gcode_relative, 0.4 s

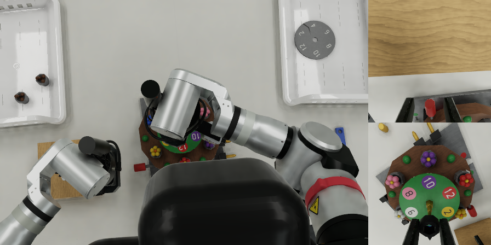R 318 10 162, -1 0 -100, -91 42 0, 25. L 231 182 92, 5 -14 -99, 100 0 5, 37. Camera 134 10 1181, 18 -1 -98, -7 -100 0

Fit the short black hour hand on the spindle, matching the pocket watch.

T1 G91 G1 X0.5 Y0.7 Z0.7 A-0.1 B-0.1 C0.0 S0.4
T2 G91 G1 X0.6 Y4.1 Z-3.8 A1.6 B2.2 C4.0 S37.9
